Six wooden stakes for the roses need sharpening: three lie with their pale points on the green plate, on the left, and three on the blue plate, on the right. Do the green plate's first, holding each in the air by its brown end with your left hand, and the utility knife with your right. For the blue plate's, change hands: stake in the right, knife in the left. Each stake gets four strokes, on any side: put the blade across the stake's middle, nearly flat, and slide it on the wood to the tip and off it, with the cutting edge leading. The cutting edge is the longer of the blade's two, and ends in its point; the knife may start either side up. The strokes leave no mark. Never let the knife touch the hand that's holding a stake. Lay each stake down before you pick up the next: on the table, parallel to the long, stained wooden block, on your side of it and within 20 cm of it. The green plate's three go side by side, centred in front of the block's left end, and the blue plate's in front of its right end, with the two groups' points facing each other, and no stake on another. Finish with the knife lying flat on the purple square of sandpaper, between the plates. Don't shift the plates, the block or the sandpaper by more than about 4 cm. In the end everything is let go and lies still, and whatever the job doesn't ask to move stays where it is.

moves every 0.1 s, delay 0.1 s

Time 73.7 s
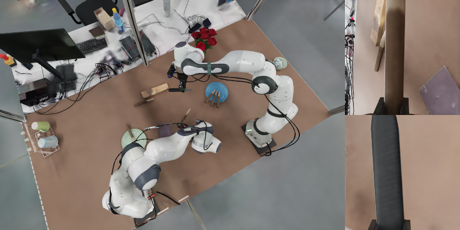C573 R524780385511593465531530590026e626696364 L513795323433554551543584468019e467692252

L523498523514481517490
L517496523515481517490
L513495524513485514490
L511493524510488511490
L508496520507493507490
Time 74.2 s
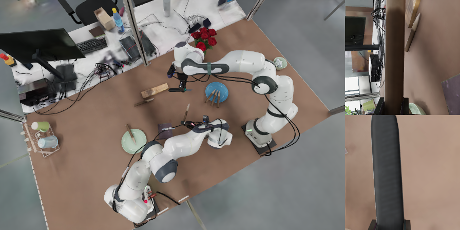C573 R524780385511593465531530590026e626696364 L519791326414532539530595487019e486711257

L506498517506497505490
L505499514505500503490
L505500512505502503490
L505500511505502504490
L505501510505502504490
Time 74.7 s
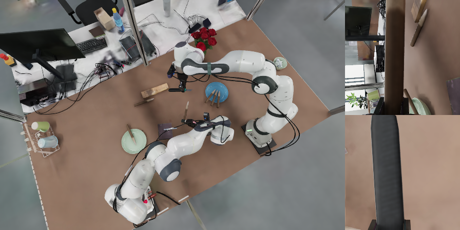C573 R524780385511593465531530590026e626696364 L520789329411530534528595490019e490717257

L504503508504502503490
L503504505503501502490
L501502503
L500500501
L499498501
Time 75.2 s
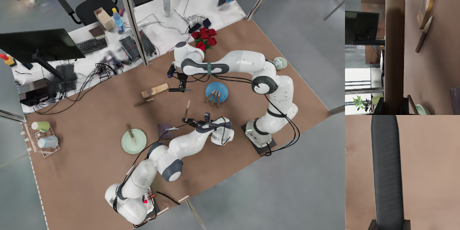C573 R524780385511593465531530590026e626696364 L521790331410525537524597493019e492720257

L499498500
hold
hold
R495500486500500502490
R489499472501500503490
R487499466501501504490
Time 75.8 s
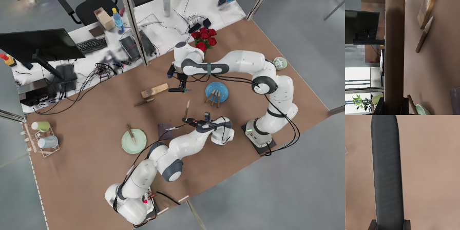C573 R523780385510593465531530590026e626696364 L521790331410525536525597494019e492721257

R487501457502502504490
R491501453502503504490
R494500450502504504490
R501498463502504503490
R505500463503504503490
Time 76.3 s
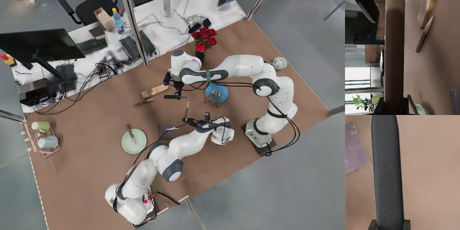C573 R515780370505594466528531591026e625694360 L521790331410525536525597494019e492721257

R506502461503504503490
R506504455502504504490
R508503464502504502490
R512506464503504503490
R515507465503505504490
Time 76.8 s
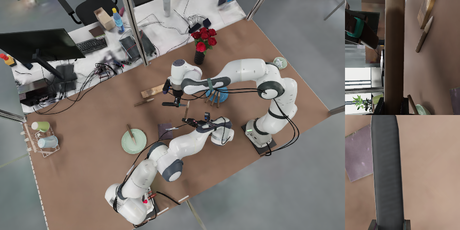C573 R512782355501595467528531591026e627689355 L521790331410525537524597494019e492720257

R515507470503505504490
R518510479503504502490
R519511490502504501490
R517511496502504501490 L501502500
R515511499501504501490 L501502500
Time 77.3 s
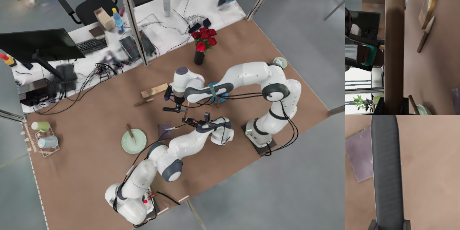C573 R514785347498595469528531591026e629686351 L520789331410525537524597494019e492720257

R514510500501504501490 L501502500
R514509501501504500490 L501502500
R513508501501503500490
R513507501501503501490
R512507501501503501490
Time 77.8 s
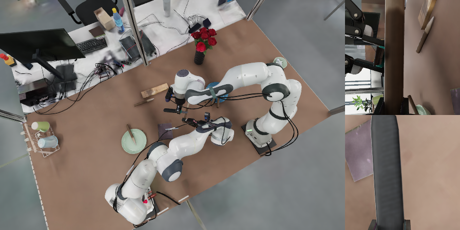C573 R515789346498595469528530591026e629685351 L521790331411525537525597494019e492720257

R512508501501503501490
R512508501501503501490
R512508501501503501490
R500500500500500500490
R500500500 L500500500
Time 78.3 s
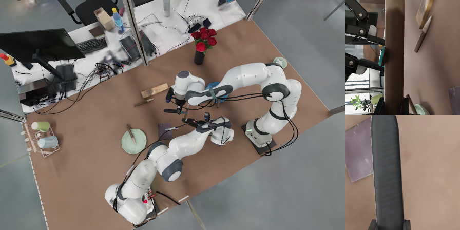C573 R516791346498595469529530591026e629685351 L521790331411526537525596493019e492720257

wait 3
R502501500
R503504503
R505507506
R508507516
R510507525
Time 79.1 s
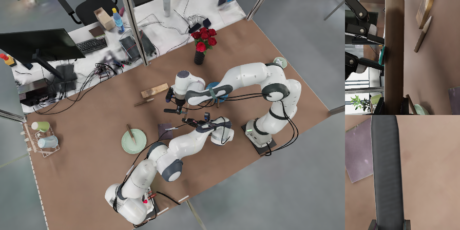C573 R515791346498595469529530591026e629686352 L521790331411526536526596493019e492720257

R514508537
R517508545
R515507537
R515508537
R515509537
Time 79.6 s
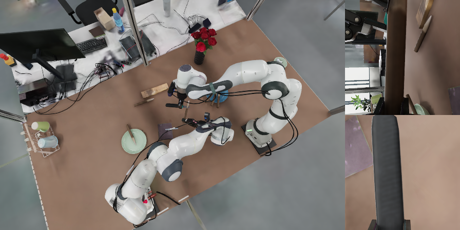C573 R519793359498595470529529591026e630686354 L521791331411526536525597493019e492720257

R513509531
R514508536
R515507540
R513506535 L501499501
R510490527 L501499501
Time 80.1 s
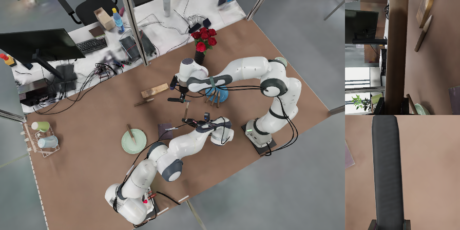C573 R523795372497595469529530591026e632687358 L520791331410526536525597493019e492720257

R505474517
R502472508
R497475490 L502502500
R495481473 L501502500
R493485459 L501502500
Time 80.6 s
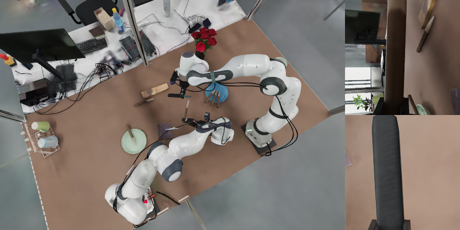C573 R522789376498595468528531591026e632688359 L521790331410525537525597494019e492720257

R497488466 L501502500
R499492464 L500502500
R500495463 L500502500
R500498459502503499490 L500502500
R500501456502503500490 L500502500
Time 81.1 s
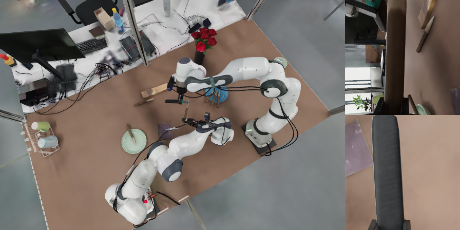C573 R518787363499595467526532591026e630687356 L521790331410525537525597494019e492720257

R501502459502503501490 L500502500
R503503466502503501490 L500502500
R505502473502503501490 L500502500
R506501480502503501490
R507503488502504501490
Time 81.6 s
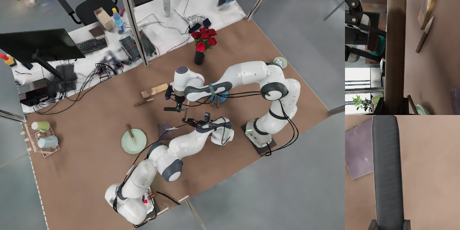C573 R515788349500595467526532591026e629687353 L521790331411525537525597494019e492720257

R509505493502504501490
R510506497502504501490
R510507498502503501490
R510506499502503501490
R510505500502503501490
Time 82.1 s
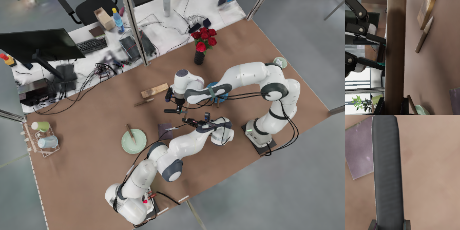C573 R515791346500595468526531591026e628686352 L521790331411525537525597494019e492720257

R509505500502503501490
R509505501502503501490
R509505501502503501490
R500500500500500500490 L500500500
R500500500 L500500500
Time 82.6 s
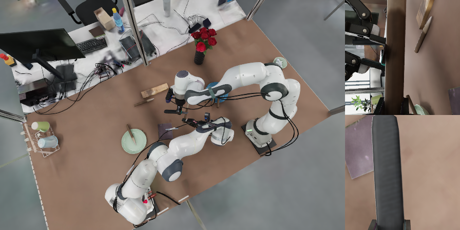C573 R516792346500595468526531591026e628687352 L521791331411526537525597494019e492720257

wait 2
R502503502
R503506504
R506506514
R509507525
R512507537
R515507545 L500498500
R513506537 L500497500
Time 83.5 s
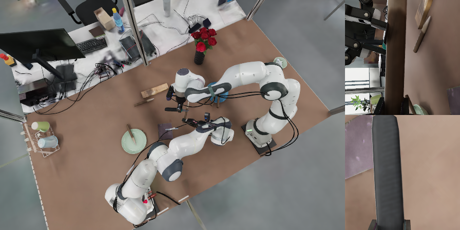C573 R517794352499595468527531591026e629687353 L521791331411526537525596493019e492721257

R514507537 L500497500
R514509537 L499497499
R513509532 L499497499
R514508537 L500497500
R515507541 L500498500
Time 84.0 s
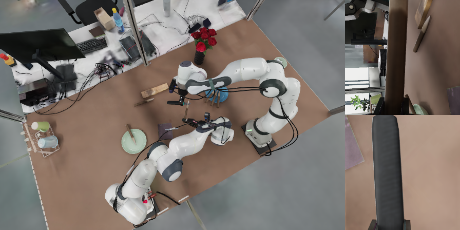C573 R521795366499595468527531591026e630688357 L521791331411526536525596493019e492721257

R514506536 L500498500
R510490527 L500498500
R506474517
R502473509
R497476491 L502501501
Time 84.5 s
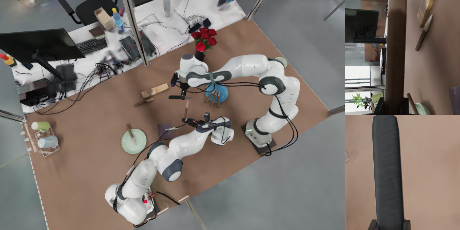C573 R524793377499594467527532591026e631689360 L521790331410525536525597494019e492721257

R495482474 L501502501
R494486460 L501502501
R494490452 L500502501
R496493450 L500502501
R498496453502502499490 L500502501
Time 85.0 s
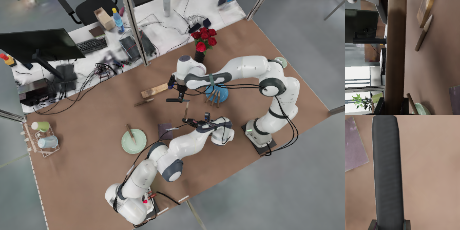C573 R519788366500594466525533591026e630689358 L521790330410525536525597494019e492721257

R500500457502503500490 L500502501
R501503463503503500490 L500502501
R502504468503503501490
R504503473503503501490
R505502480502503501490
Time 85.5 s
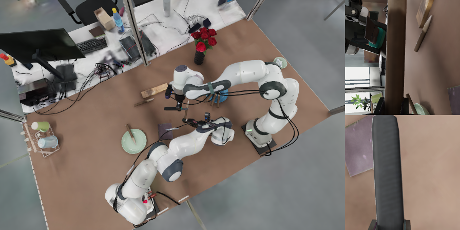C573 R515789350501594466524533591026e628688354 L521791330410526536525597494019e492721257

R508503489502503501490
R509505495502503501490
R510507498502504501490
R510507499502504501490
R510507500502504501490
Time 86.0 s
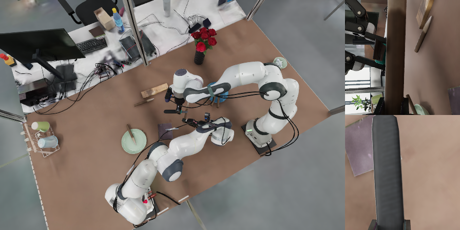C573 R515791346501594466524533591026e627688353 L521791331410525537525597494019e492721257

R509506500502503501490
R509505501502503501490
R509505501502503501490
R509505501502503501490
R500500500500500500490 L500500500
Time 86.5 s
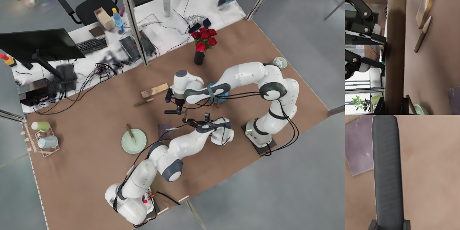C573 R516793346501594466524533591026e627688354 L521791331411526537525597493019e492721257

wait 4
R502503501
R503506502
R506507513
R509507523
R513509537
R516509546
R515508538
R515509538
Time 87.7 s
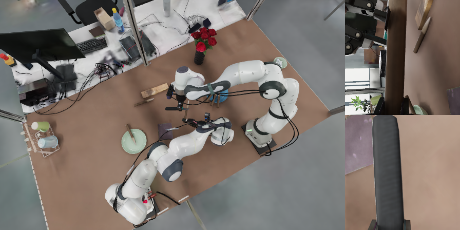C573 R518794355501594466525532591026e628688355 L521792331411526537525597494019e492721257

R516510538
R514510532
R515509537
R515508541
R514507536
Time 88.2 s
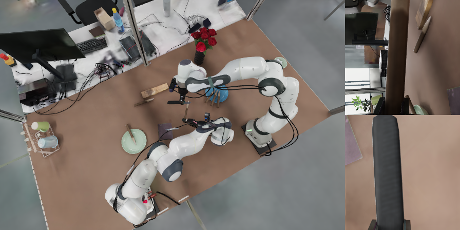C573 R522796368501594466525533591026e630689359 L521791331411526537525597493019e492721257

R511491528
R508476517
R505474509 L502502500
R499476491 L502504499
R496482474 L502504499
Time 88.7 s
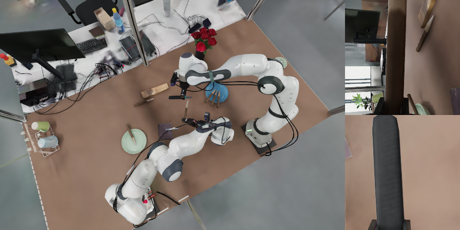C573 R524792376501593465525534591026e630690361 L521790331410525536525597494019e492721257

R494485461 L502504499
R494490453 L501504500
R496494451 L501504500
R498497453502502499490 L500504501
R500501456503503500490 L500504501
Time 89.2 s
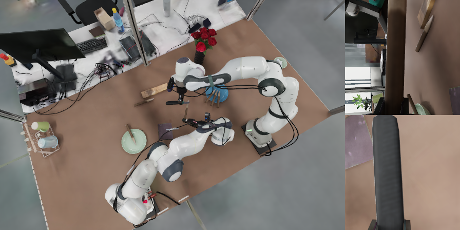C573 R519788360503593464522535591026e629689358 L521791330410525536525597494019e492721257

R501503462503503501490 L500502501
R502504468503503501490
R504503474502503501490
R505502480502503501490
R506504488502504501490
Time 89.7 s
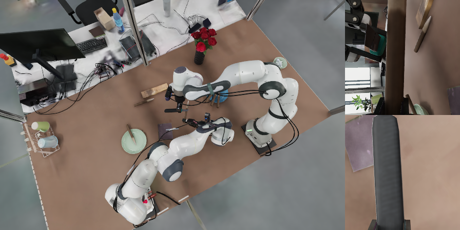C573 R516790348503593464522534591026e627688355 L521791330410525537525597494019e492721257

R508506494502504501490
R509507497502504501490
R509507498502504501490
R509507499502503501490
R509506500502503501490
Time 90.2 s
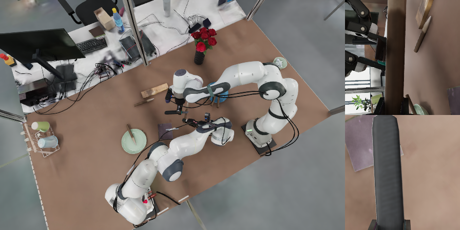C573 R517792346503593464522534591026e627688354 L521791331410525537525597494019e492721257

R508506500502503501490
R508506501502503501490
R500500500500500500490 L500500500
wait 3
R501503501
R502506502
R505506513
R508507524
R512508537
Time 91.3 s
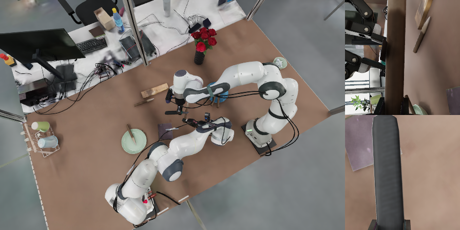C573 R517794347503593464522534591026e627689355 L521792331411526537525597494019e492721257

R515509545
R514507537
R514509538
R514510538
R513509533
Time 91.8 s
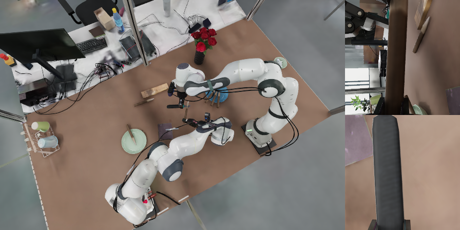C573 R521795360503593464523534591026e628689358 L521792331411526537525597493019e492721257

R514509538
R515508542
R514507537
R510495535502501500490
R506482532503503501490
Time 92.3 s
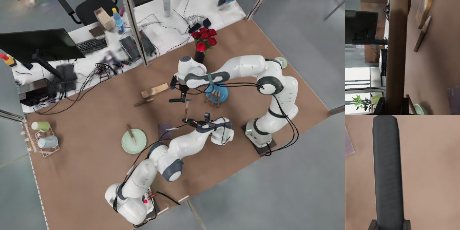C573 R525797373503593464523535591026e630691362 L521792331410525536525597493019e492721257

R501468529504504501490 L500501488498502497490
R499458527505505502490 L498501476496504495490
R501463521504505501490 L497501473496504495490
R502466516505506500490 L481503476492506491490
R503470512504506500490 L466505483489508488490
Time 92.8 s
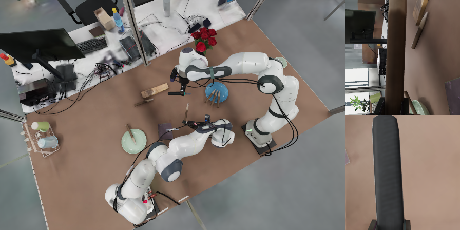C573 R523787383499594466526533591026e631690362 L522792326411528537526596491019e490717257

R503475509504506500490 L459506489488508488490
R505482507503505500490 L450506497488509488490
R507489505502504499490 L448507502488509488490
R508494503502503499490 L450508503487510488490
R508496503502503499490 L451508506486510489490
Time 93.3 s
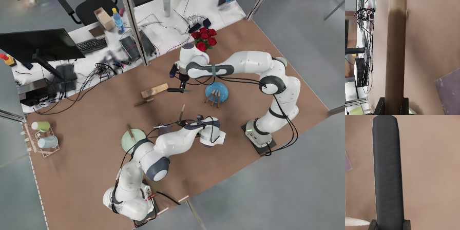C573 R521781385496595468529531590026e632689361 L509795327420545540538589477019e473702258

R508496503502502499490 L453507508485511489490
R508496503 L457506508486511489490
R508496502 L458506509486510489490
R508498501 L458505509486510488490
R507500499 L460505509486510489490e468469471
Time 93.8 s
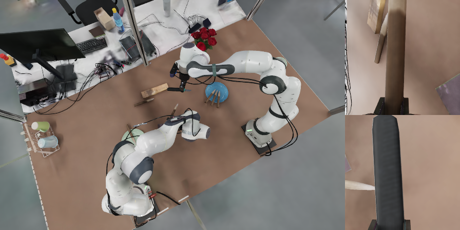C573 R522780386496595469530531590026e633688361 L492799335432561540547578459018e456689255

R505501498 L460504510486510488490e471472471
R502502498 L460503511487510488490
L462502511488510489490
R498501500 L461503513488510489490
R497501501 L461504514487510489490
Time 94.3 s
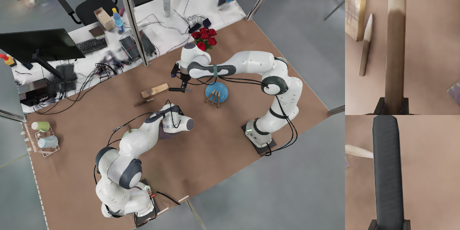C573 R524780385497595470531530590026e634687360 L477803342446577535552563442018e443683250

R497501502 L464504514488509488490
R497501502 L464504515488509488490
R497501501 L464504517488509488490
R497501500 L466503517489509488490
R498501500 L466504519489510487490
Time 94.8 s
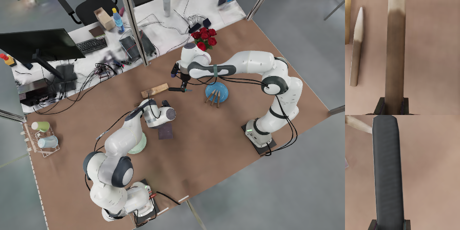C573 R524780386497595470531529590026e634687360 L461806348460588526552545428018e433682248

L467505522489510487490
L470506524489509487490
L471510527489509485490
L474515530488509484490
L476517530489509484490
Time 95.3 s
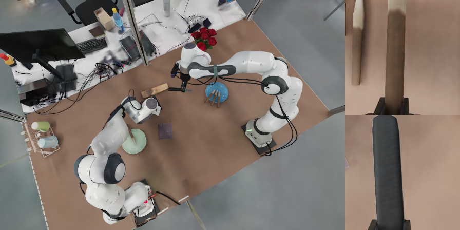C573 R524780385497595470531529591026e634687360 L443808354474596515548526416018e422685249

L477521531488509483490
L477524530487509483490
L480523528488508484490
L485530527491507486490e473543528
L491534523494505488490
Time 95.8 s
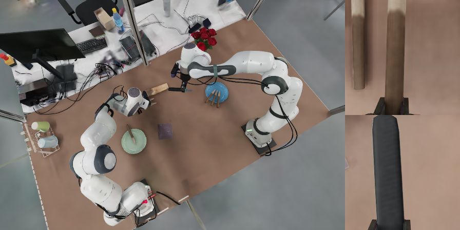C573 R524780385497595470531529591026e634687360 L431814361488599503542508410018e411694256

L497529518496503491490
L502527513498502494490
L505524510499502496490
L506517509500502497490
L505513509
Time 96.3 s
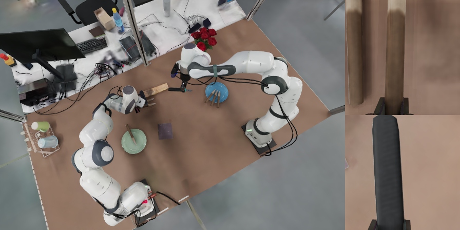C573 R524780385497595470531530590026e634687360 L428825364495600498540500409018e406703261

L503511510
L502511511
L501512511
L501513511
L502513511
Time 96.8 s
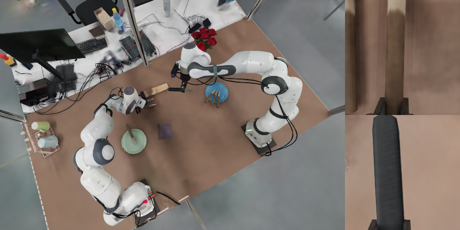C573 R524780385497595470531530590026e634687360 L429828363496600497540499409018e406705262

R500500500 L500500500500500500490
L500500500
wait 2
L500505503503501496490
L501510506505501491490
L502513507507502489490
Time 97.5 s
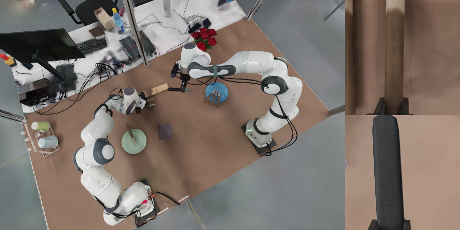C573 R524780385497595470531530590026e634687360 L429830364497600498540499409018e405706263

L502515506506502488490
L504512504504501490514
L507507503503501492514
L510502503502501494514
L510500503502501495508
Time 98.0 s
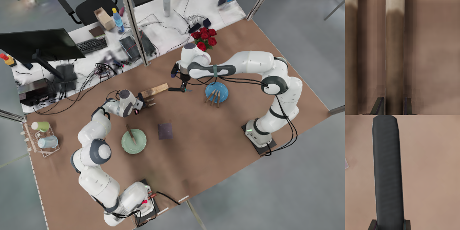C573 R524780385497595470531530590026e634687360 L427833365504600502540501408028e401708262

L510499503502501495500
L508499502502501495500
L506500501501501496500
L503501500500501497500
L502501500
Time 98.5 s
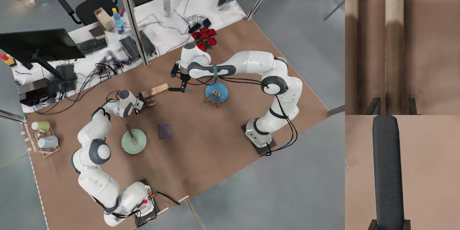C573 R524780385497595470531530590026e634687360 L429833365507600503539501408032e401708262

L501501501
hold
L501484501
L500468501
L497457499501506502509
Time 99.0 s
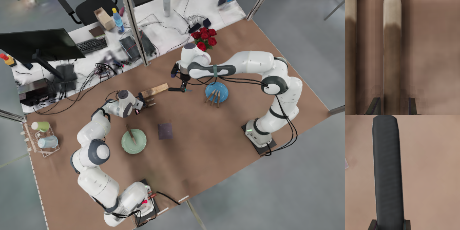C573 R524780385497595470531530590026e634687360 L431832365510599504539500408032e400708261

L492452495500513505509
L487453489500519507509
L487457483499523508500
L486463477500524508500
L485468472499525508500
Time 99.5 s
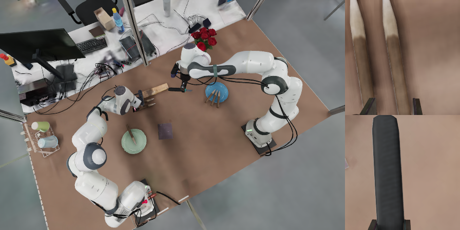C573 R524780385497595470531530590026e634687360 L430818367510599505520503402041e399703256

L483473468500526508500
L480476465500526509500
L479480462500526509500
L477483460500526510500
L476486460500526510500
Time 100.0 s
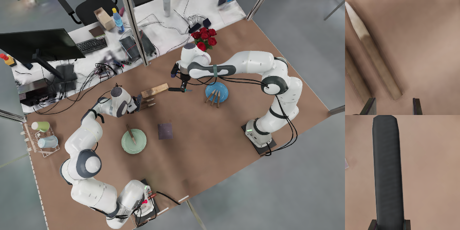C573 R524780385497595470531530590026e634687360 L427810359509599505485506401041e396697248

L475489460500526511500
L475491461501526511500e512470469
L474492462501526511500e513471469
L474493463502526511500
L474494463502526511500
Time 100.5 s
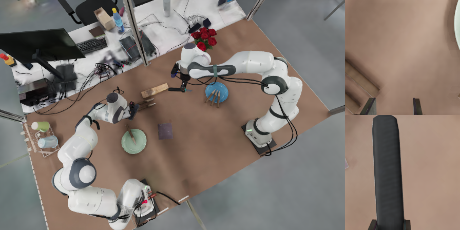C573 R524780386497595470531530590026e634687360 L422807348507600504453507412041e394691238

L474495463503526512500
L474497463503526512500
L474499464502526512500
L475501466502525512500
L479501475501518511500
